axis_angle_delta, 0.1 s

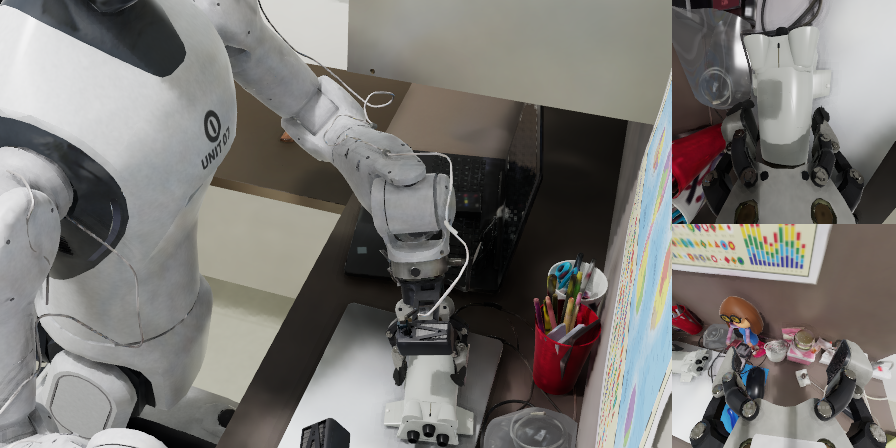R 459 -347 276, 94 25 -25, 25 -97 1, 120. L 407 40 69, 28 -42 -86, -96 -19 -21, 74. Camera 536 -710 967, -26 72 -64, 94 34 0

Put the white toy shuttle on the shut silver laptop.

left position: 0.0 -0.2 -0.1; rotation: -0.55 -0.34 -0.76 0.3; gripper: 3.4
